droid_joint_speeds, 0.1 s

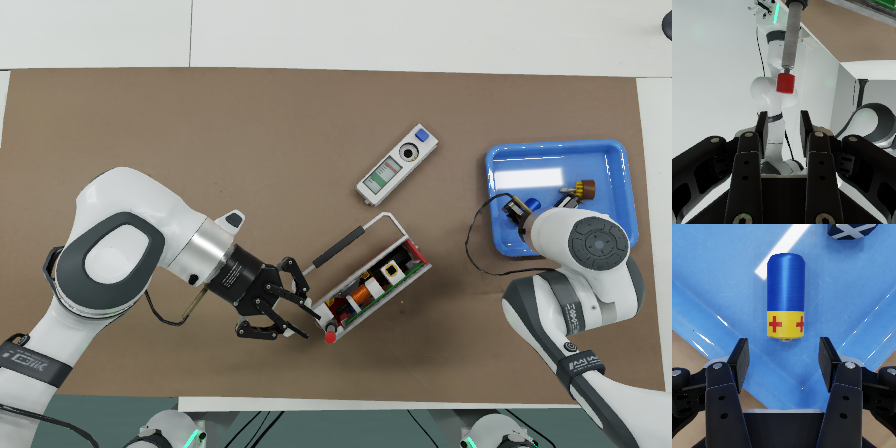R joints -4 0 5 -138 -22 147 66, 536 -417 62, 21 -20 -96, -71 -70 -1, 55. L joints -25 -3 0 -119 -62 86 -67, 349 38 289, -56 -74 -37, 83 -55 -14, 30. Camera 440 -9 867, 11 1 -99, 1 -100 0

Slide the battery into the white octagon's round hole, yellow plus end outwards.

[-0.05, -0.01, 0.04, -0.01, 0.01, 0.02, -0.04, 0.36, 0.00, -0.50, -0.10, -0.42, -0.02, 0.54, -0.57, 0.65]
